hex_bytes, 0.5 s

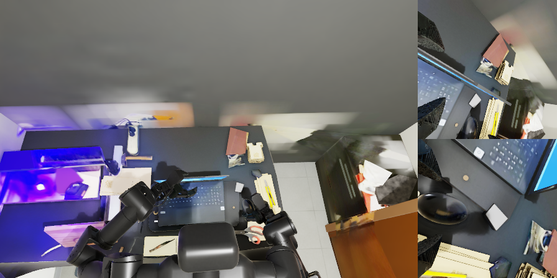R 224 1397 254, -24 88 40, 85 0 52, 86. L -80 1216 352, 60 67 43, 56 2 -83, 75. Camera 1467, 0 90 43, 100 0 0

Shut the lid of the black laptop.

79B83E91C671817AE216841FC4B8307FD7FE7F5352
